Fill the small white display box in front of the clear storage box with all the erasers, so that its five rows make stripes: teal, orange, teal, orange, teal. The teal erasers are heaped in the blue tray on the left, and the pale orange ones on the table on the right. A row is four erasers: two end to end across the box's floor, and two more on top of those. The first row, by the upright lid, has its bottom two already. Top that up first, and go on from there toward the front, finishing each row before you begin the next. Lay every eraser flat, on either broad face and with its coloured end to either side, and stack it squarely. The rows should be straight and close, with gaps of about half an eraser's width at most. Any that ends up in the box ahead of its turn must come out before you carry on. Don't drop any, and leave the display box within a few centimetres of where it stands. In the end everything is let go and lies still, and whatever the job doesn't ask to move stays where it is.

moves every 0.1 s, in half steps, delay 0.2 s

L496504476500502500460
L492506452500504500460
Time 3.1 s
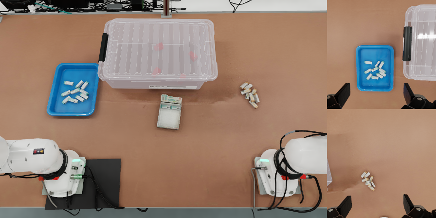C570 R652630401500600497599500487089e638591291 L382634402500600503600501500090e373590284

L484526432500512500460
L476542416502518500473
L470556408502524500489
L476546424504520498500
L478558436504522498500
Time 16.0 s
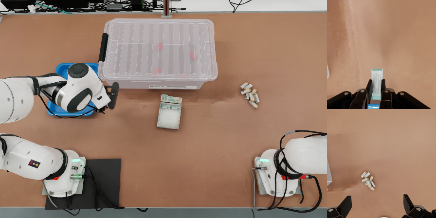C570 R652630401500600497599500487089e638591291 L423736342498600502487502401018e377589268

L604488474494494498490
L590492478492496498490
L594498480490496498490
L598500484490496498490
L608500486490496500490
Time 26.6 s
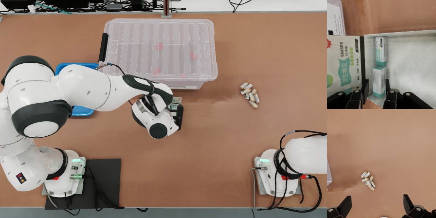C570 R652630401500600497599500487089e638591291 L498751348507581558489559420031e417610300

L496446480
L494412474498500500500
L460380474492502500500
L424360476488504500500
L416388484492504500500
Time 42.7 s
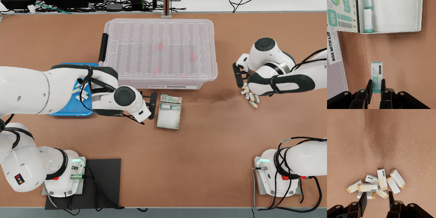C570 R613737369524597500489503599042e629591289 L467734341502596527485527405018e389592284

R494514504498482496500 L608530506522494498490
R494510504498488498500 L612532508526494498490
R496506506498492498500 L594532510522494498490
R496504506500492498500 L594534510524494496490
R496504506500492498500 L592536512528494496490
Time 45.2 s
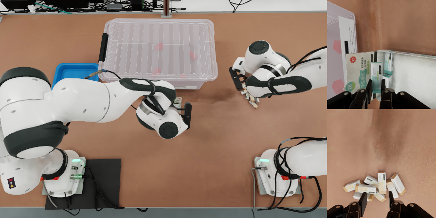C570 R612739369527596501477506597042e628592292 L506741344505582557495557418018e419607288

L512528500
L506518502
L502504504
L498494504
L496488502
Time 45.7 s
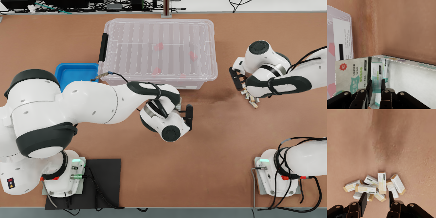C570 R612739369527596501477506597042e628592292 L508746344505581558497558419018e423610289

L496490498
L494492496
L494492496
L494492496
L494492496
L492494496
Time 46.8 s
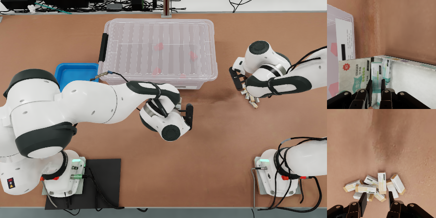C570 R612739369527596501477506597042e628592292 L508744345506581559497559419018e422609289

hold
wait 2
R506502494502510502500 L502506502
R512504490504520502500 L502512506500502502490
R516506486508534504500 L504518510500504504490
R518508484510544506500 L506522512500506504490
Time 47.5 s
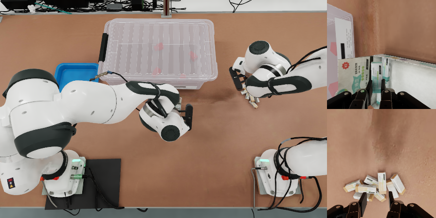C570 R612739369527596501479505598042e628592292 L508744344505581559497559419018e422609289

R518508484512550510500 L508526510500510506490
R516506484512554512500 L512532510500514506490
R514506482512556512500 L512530510498512506490
R514504482512556512500 L512528508498508504490
R512504482510558512500 L512524508496506502490
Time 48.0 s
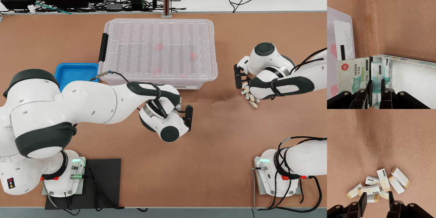C570 R615741368523597501505498600042e629592291 L508745345506580560493560420018e422609289

R510504484510558512500 L514522508
R510502484510558512500 L514522508
R510502486510558512500 L514522508
R510502486508558514500 L514520510
R510502486508558514500 L512516510
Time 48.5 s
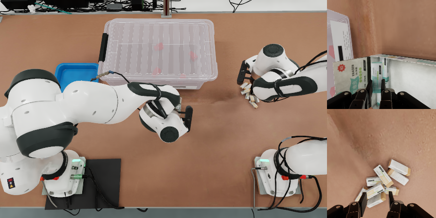C570 R617742366518598501538492592042e630591290 L508746344506580559490560420018e423610289

R510502488506558512500 L510508508
R508502488506558512500 L506502504
R506502488506558512500 L504498500
R506502488506558512500 L500494498
R508502488504558512500 L498494496
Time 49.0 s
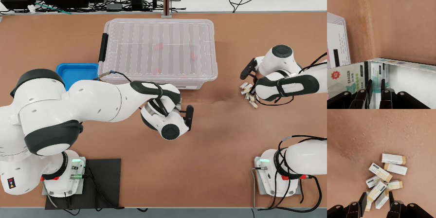C570 R619743365511599500567492573042e631591288 L510749346507581558489558419018e425612291

R508500488504558512500 L498494496
R508500490502558510500 L498496496
R508500492502558510500 L498496496
R506500492502558510500 L498496496
R506500492502558510500 L498496496
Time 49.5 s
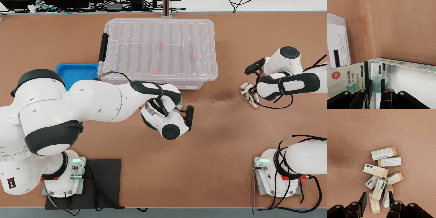C570 R620744364505600500589495546042e632591288 L510749346507581558489558420018e425612291

R506500492502550508500 L498496498
R506498492500540506500 L496496498
R504498492500526504500 L496496500
R502496494500516504500 L496496500
R500496496500510502500 L496496500
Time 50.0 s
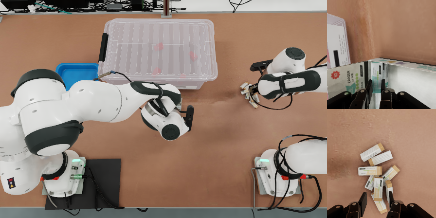C570 R621744363501600500598499519042e632591287 L510749346507581558489558420018e425612291

R500496496500508502500 L496496500
R500496496500508502500 L496496500
R500498496500506502500 L494498500
L494498500
L494500500
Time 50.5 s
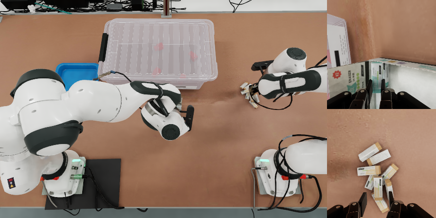C570 R621744363500600500599500514042e632591287 L510748346507581558489559420018e425612291

L494500500
L496500500
hold
hold
hold
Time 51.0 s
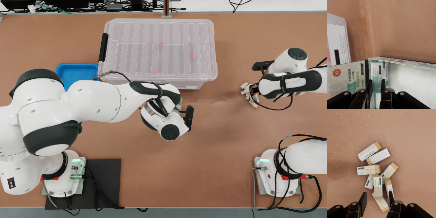C570 R622744362500600500599500513042e632590286 L510748346507581558489558420018e424612290

hold
L504502502500496496490
L506504502500494494490
L510506502500492492490
L514506502500492490490
L514510502500498494490
L514514504500504496490
L512518504500506500490
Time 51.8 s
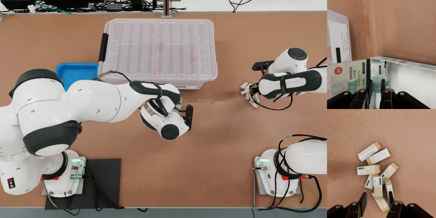C570 R622744362500600500599500513042e632590286 L509748346507581558493559419018e424612290

L510522504498506500490
L508528502498506502490
L508530502498506504490
L508530502498506502490
L510528500498506502490
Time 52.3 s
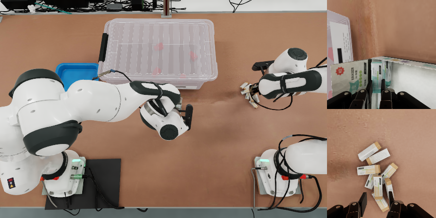C570 R622744362500600500599500513042e632590286 L509748347508580559492560420018e424612290

L512524500
L512522500
L514520500
L514520500
L512520500
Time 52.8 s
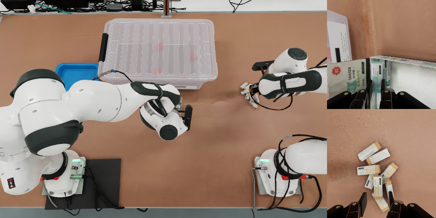C570 R622744362500600500599500513042e632590286 L509749347508580559490560421018e425612291

L512518500
L508518500
L504518502
L500516502
L500514500
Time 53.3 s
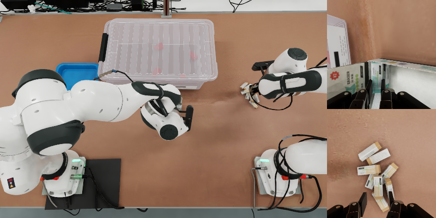C570 R621744362500600500599500513042e632590286 L510750347510580559489560420018e425613291

L500514500
L500514500
L500514500
L498514500
L498514500
L500512500
L498512500
L498512500
L498512500
L498512500
L498512500
L498512500
L498512500
L498512500
L498512500
R512508508500492500500 L498508500498498500514
R526516514502486500500 L498504500
R538526520502478498500
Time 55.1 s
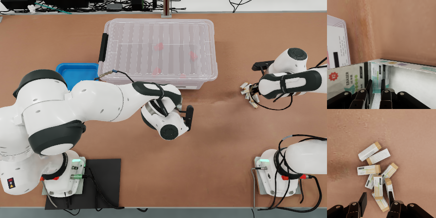C570 R621744362500600500599500513042e632590287 L511750347509580559489560420018e426613291

R548536526504472498500 L500500500498498500495
R542542524502476498500 L502480494500498500490
R534546522502480498500 L502462488500498498491
R522542516502486498500 L492432480492498500500
R514538514502490498500 L480408472484498502500
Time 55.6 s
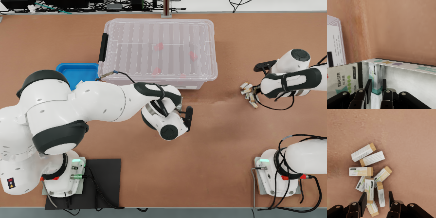C570 R627747364500600502597500523042e633591291 L510753347509581558488559420022e426614291

R510526510500492498500 L478410476484498500500
R510516510500494498500 L450412476474496502500
R510508510502494498500 L420426474460494504500
R510504510502494498500 L394442470450494506500
R510504506502494498500 L380448473446492504500
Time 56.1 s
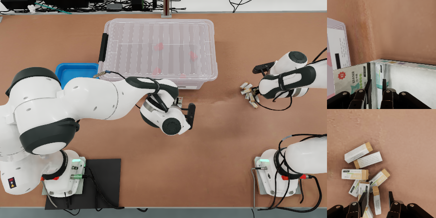C570 R628752365500600501597500525042e633593297 L510745344507586550488551415022e421610291

R510504506502494498500 L374452471446492504500
R508506506 L374454465446492506500
R506506504 L378456459452492506520
R502504502 L376458457456492506520
L394460458466494508518
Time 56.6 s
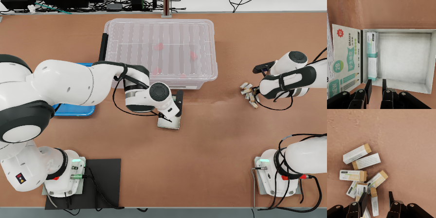C570 R629752366501600502596499527042e633593298 L494742343503598518491518402023e408602296

L394460458480494506500
L392460456490494504500
L384460452494494504500
L396460454496496502500
L392458462498494502500
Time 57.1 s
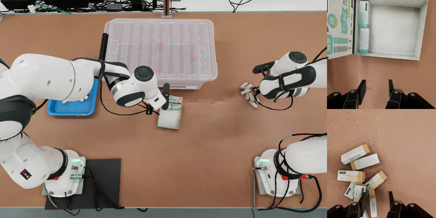C570 R629753366501600502596499528042e633594299 L478740341500600501495501400042e399598294

L388460466500494500500
L380462469500492500500
L398466472500494500500
L394468478502492498500
L392470482502492498500
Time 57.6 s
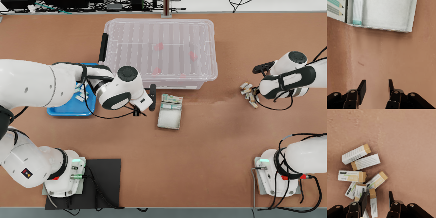C570 R629753366501600502596499528042e633594299 L463737338499600499498499400042e390593287

L382472485502492498500
L398474486502494498500
L398474488502492498500
L396476490502492498500
L388478494502492498500
